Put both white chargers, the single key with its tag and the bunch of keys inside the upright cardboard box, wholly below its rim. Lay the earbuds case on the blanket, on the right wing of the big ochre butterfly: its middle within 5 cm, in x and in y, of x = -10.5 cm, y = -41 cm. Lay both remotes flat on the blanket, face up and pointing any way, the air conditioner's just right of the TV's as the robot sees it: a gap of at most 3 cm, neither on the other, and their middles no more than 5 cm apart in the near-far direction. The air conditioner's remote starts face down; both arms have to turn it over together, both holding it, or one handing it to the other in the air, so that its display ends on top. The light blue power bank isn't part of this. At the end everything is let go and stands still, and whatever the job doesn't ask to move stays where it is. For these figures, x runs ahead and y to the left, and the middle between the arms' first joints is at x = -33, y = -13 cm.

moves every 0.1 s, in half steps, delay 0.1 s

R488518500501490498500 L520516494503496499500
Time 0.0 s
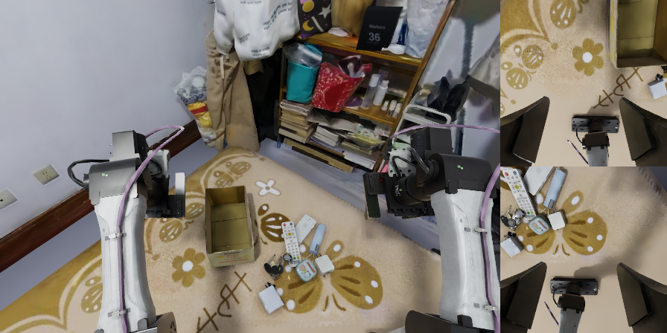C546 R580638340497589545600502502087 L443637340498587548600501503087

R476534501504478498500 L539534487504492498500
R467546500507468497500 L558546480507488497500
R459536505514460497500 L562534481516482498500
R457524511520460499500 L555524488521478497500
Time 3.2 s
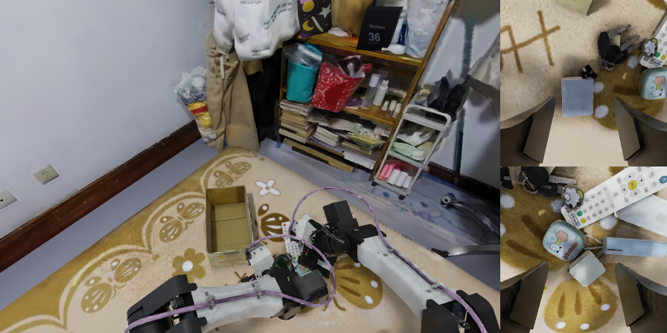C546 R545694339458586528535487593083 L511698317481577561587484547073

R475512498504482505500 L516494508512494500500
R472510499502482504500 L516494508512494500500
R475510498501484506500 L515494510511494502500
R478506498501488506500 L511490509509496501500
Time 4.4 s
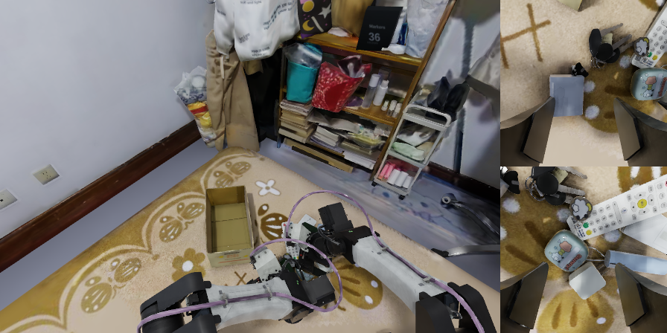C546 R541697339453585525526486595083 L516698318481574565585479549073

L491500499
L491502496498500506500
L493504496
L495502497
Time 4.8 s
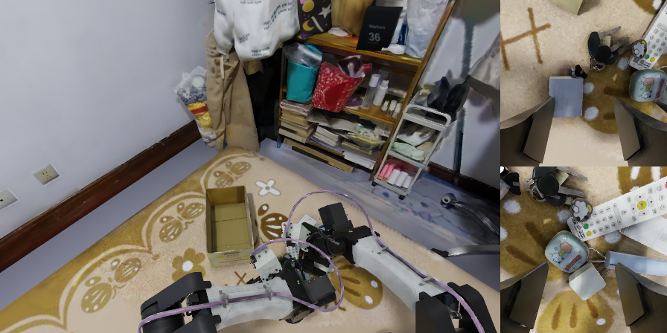C546 R541697339453585525526486595083 L515698318480573565585480549073

hold
hold
hold
hold
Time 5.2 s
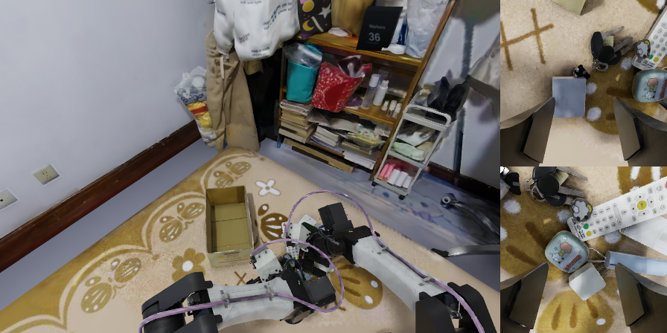C546 R541697339453585525526486595083 L514698318479573565585481549073

R492506497497510501500 L500514493498500503500
R483514496495520504500 L498530484496502509500
R483532494487522501500 L496542481493502515500
R492544497483524496500 L492546483492502516500
R502538504486522496500 L492534490494500513500
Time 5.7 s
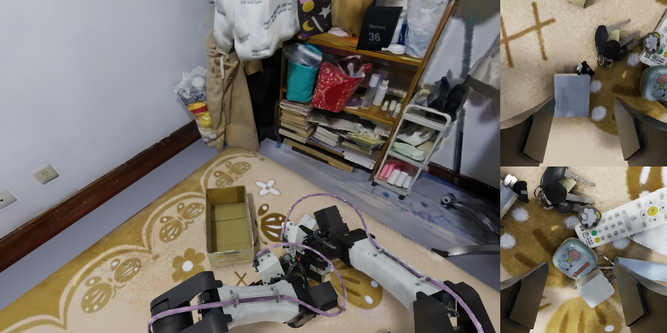C546 R538700338452585523529490595082 L514702316476573564587487548073

R506536502487516494500 L495530492496500509500
R506530502490512493500 L497528493495500508500
R506532502488510492500 L499528494495500508500
R506524502493508493500 L499520497497500505500
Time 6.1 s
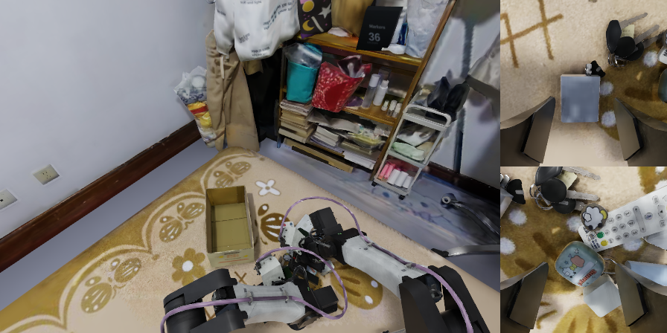C546 R538706337455588518534498594082 L512707315470573562587495549072

R505518503494508494500 L501516498497500505500
R506514506496508495500 L504514498
R505518503494508494500 L502518497497500505500
R506518502493506493500 L502518497
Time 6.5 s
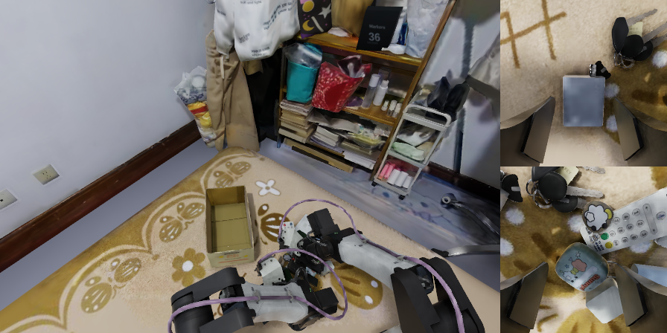C546 R538709336456589515534501594082 L512710315467572561587498549072

R506518502493506493500 L504518498497502505500
R505512503494506494500 L504514498
R504506505496506495500 L506510499
R502500508500506496500 L507506500
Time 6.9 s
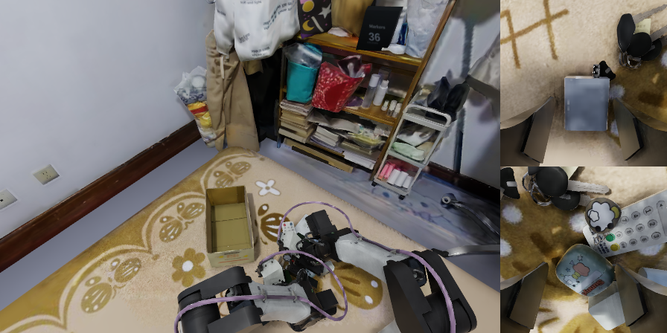C546 R539712335458590512534504594082 L511711314465572560587501549072

R503498509500506496500 L507504500
R503496509500506496500 L507504500
R502498508500506496500 L507504500
R502496508500506496500 L507504500
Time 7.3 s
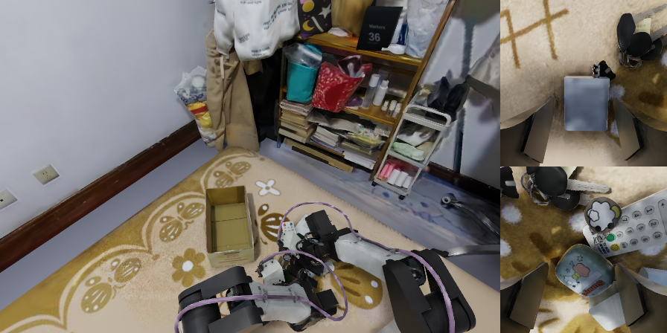C546 R539712335458590512535504594082 L511712314465572560587501549072

R502496508 L506504499
R500494507 L504502500
R501496506 L503502499
hold
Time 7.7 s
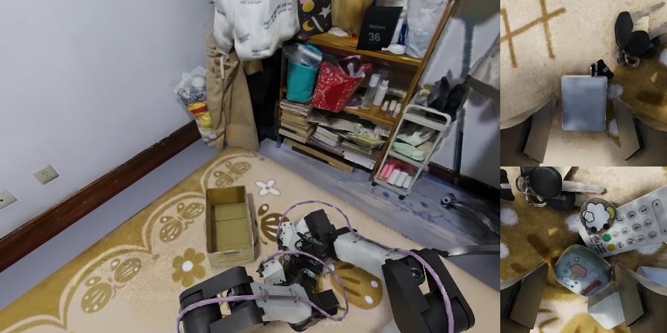C546 R539712336460591513537503593082 L512712315466572560587500549072

hold
hold
hold
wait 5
R500500500500500500460 L497502498499498502460
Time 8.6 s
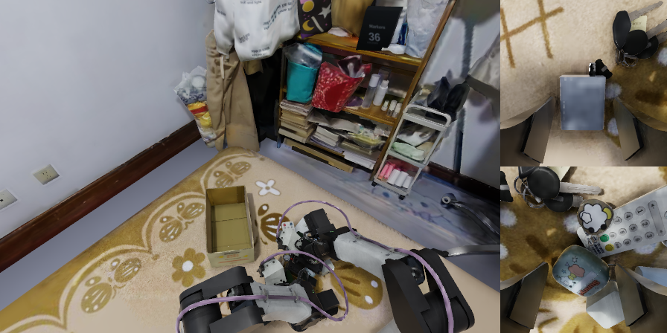C546 R539712336460591514537503593082 L512712315467572560588500548072

R500500500500500500460 L497502498499498502460
R500500500500500500460 L497502498499498502460
R500500500500498500460 L498500499499500502460
R500500500500500500460 L498500499499500502460
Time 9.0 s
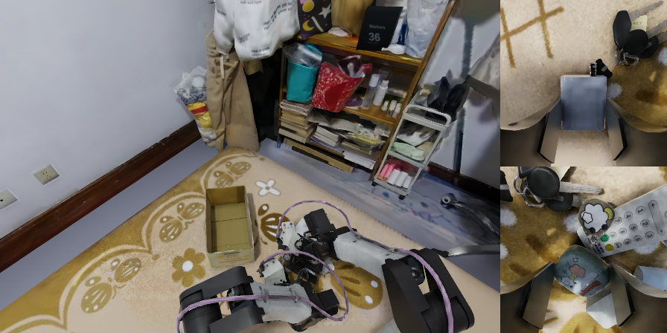C546 R539712336460591514537503593066 L512712315467572560588500548051

R500500500502500501460 L498500499499500502460
R499488502505500503490 L498484499502498494490
R500476500509500504490 L498468499503500488490
R500460500515498507490 L498436503507500478490
R500444500521498509490 L497404508512500467490
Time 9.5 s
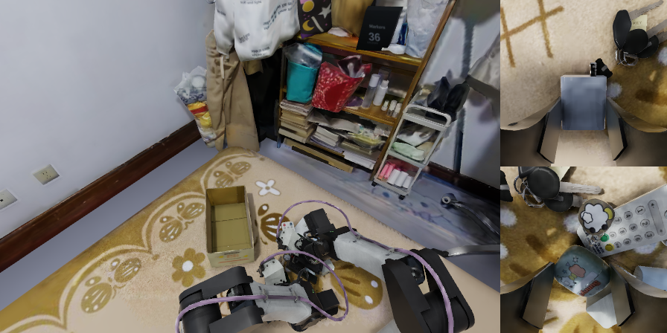C546 R539711337460591514537502593066 L513711314468573560587499548051

R514426493523502508490 L488378530512506474490
R528420482520504506490 L474372548512512489490
R546436470508508498490 L466388557508512503490
R559458464497510493490 L474394559508514505490
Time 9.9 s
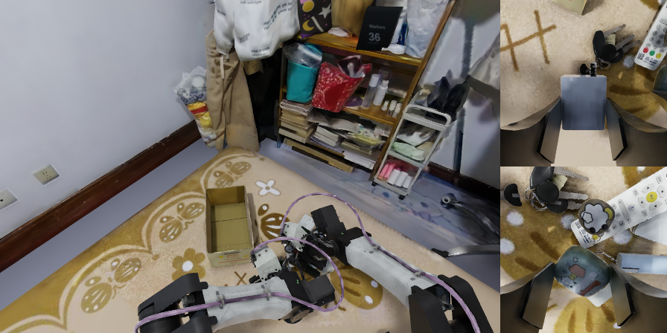C546 R540697338456586527540491591066 L512694319479574564587485546051

R565472466490510489490 L480396556510516507490
R569476471490510489490 L475400560511516505490
R570470481495508490490 L471402567511516505490
R571472482498508489490 L469404570512516503490
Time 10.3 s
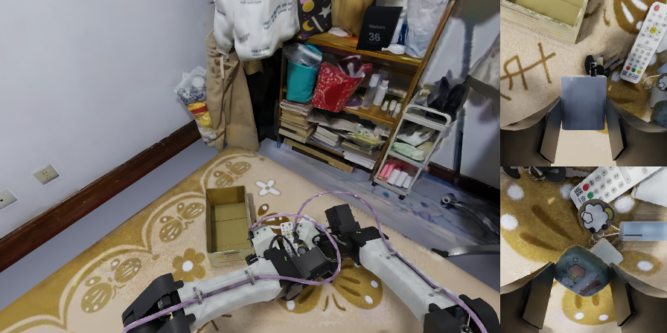C546 R549696333462589524546496589066 L510684327480573565590487542051

R571478482496506488490 L469416578513518501490
R572484480496506488490 L471426581514520500490
R571486482496506488490 L474432588517520496490
R573490483496506488490 L482436598519520493490
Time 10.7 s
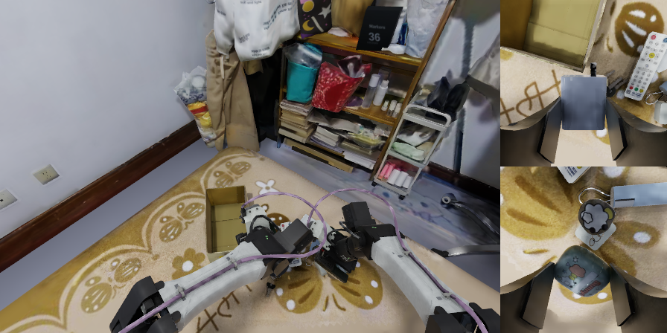C546 R560694332468592522552497586066 L502678336478573565593495537051

R572492484498506489490 L486438603521520490490
R572496484496506488490 L487440608525520487490
R568506487496504488490 L490444612525522487490
R566514490493504488490 L490446615526522489490
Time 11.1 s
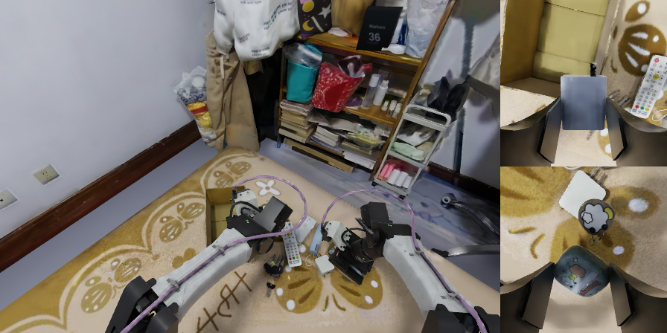C546 R571694330474594522558497582066 L495676348480573566595497532051

R566524490491504487490 L489450617525522490490
R554528490489502491490 L490454619527520491490
R543528492488500492490 L489454621527520491490
R535530494490500493490 L486450622529520492490
